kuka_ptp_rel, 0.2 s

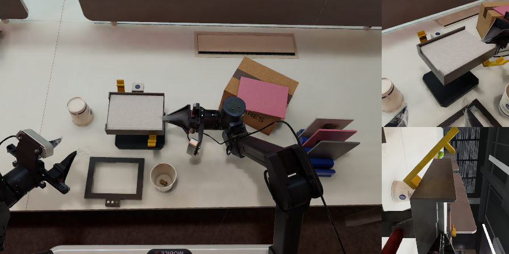R joints 20 119 65 55 -70 -90, 390 3 160, 1 100 1, 1 -1 100, 2. L joints 11 43 48 -34 41 22, 277 229 250, 75 -54 -38, -58 -81 0, 49. Camera 8 -11 957, 41 -6 -91, -2 -100 6

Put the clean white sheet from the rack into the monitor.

R: PTP_REL {A1 -0.24, A2 -0.37, A3 -0.33, A4 0.04, A5 0.11, A6 0.45}
R: GRIP(2.2)
L: GRIP(49.8)
